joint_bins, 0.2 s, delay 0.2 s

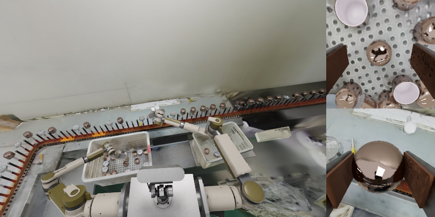R joints -5 98 -55 -124 -57 -132, 720 70 407, 61 27 -75, 41 -91 0, 52. L joints 32 35 -97 120 -57 144, 433 366 110, 20 -5 -98, -24 -97 0, 73. Camera -104 -18 1379, 67 -1 -74, -5 -100 -3

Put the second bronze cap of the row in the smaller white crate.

139 107 101 137 118 134 125 108 120 114 113 113 129 220
